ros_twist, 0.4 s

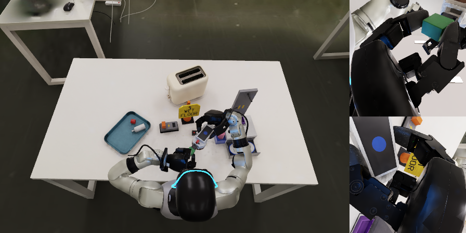R 288 -86 181, -47 26 -85, 47 88 1, 46, tips 3 56 133, 1 112 128, -40 45 61. L 193 -14 179, 73 -56 -40, 62 79 3, 29, tips -3 -68 131, -3 -103 133, -41 -42 56. Camera -120 48 1046, 50 1 -87, 1 -100 0

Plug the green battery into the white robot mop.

right_twist: {linear: {x: 0.000, y: 0.000, z: 0.000}, angular: {x: 0.00, y: 0.00, z: 0.00}}
right_gripper: {position: 0.000}
right_thumb: {thumb_x: 0.000, thumb_y: 0.000, thumb_z: 0.000}
right_index: {index_x: 0.000, index_y: 0.000, index_z: 0.000}
right_middle: {middle_x: 0.000, middle_y: 0.000, middle_z: 0.000}
left_twist: {linear: {x: 0.000, y: -0.004, z: -0.009}, angular: {x: -0.01, y: -0.03, z: 0.03}}
left_gripper: {position: 0.000}
left_thumb: {thumb_x: 0.000, thumb_y: 0.000, thumb_z: 0.000}
left_index: {index_x: 0.000, index_y: 0.000, index_z: 0.000}
left_middle: {middle_x: 0.000, middle_y: 0.000, middle_z: 0.000}
